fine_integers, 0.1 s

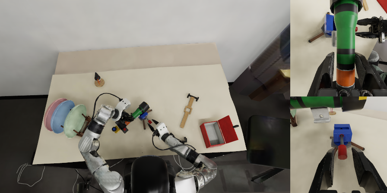R 312 -32 74, 76 60 -25, 62 -79 0, 28. L 323 79 141, 4 -62 -79, -71 -57 41, 30. Camera 29 24 1023, 43 -3 -90, -3 -100 1
31181,-3213,7414,-20926,-7172,-16156,2829,32250,7873,14140,23299,-9478,3840,2999

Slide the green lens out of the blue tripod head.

31157,-3142,7525,-20812,-7150,-16233,2962,31554,6906,15654,22673,-9715,6930,0
